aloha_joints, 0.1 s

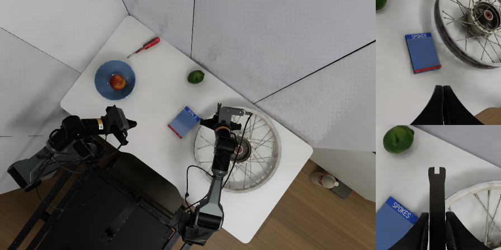R joints 22 115 -109 6 57 -6, 475 -80 260, 43 31 -85, 48 -87 -7, 13. L joints -14 58 -61 -27 60 9, 241 167 353, 49 -50 -71, -38 -86 34, 0. Camera 319 -30 1371, 4 3 -100, 60 -80 0
[-0.246, 1.012, -1.064, -0.464, 1.041, 0.152, 0.00, 0.386, 2.009, -1.909, 0.097, 0.988, -0.100, 0.13]

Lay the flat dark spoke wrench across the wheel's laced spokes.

[-0.246, 1.012, -1.064, -0.464, 1.041, 0.152, 0.00, 0.190, 1.935, -1.852, 0.208, 1.039, -0.261, 0.00]
